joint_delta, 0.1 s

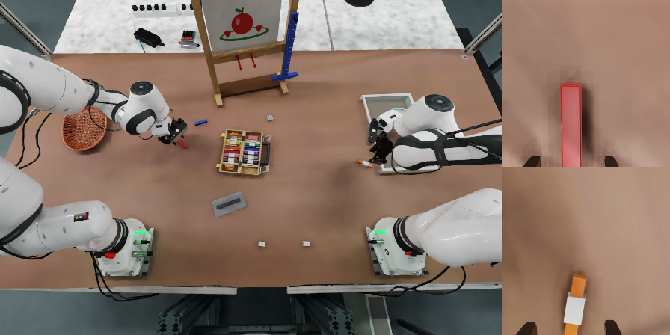R joints 31 -18 -28 -171 -17 155 -53, 314 -480 90, 1 1 -100, 96 -28 1, 48. L joints 13 20 -27 -142 27 159 90, 443 381 15, 0 0 -100, -78 63 0, 45. Camera -58 18 928, 36 1 -93, 0 -100 -1

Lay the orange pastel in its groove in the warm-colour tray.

R460478506486489484555501 L500500500500500500500499
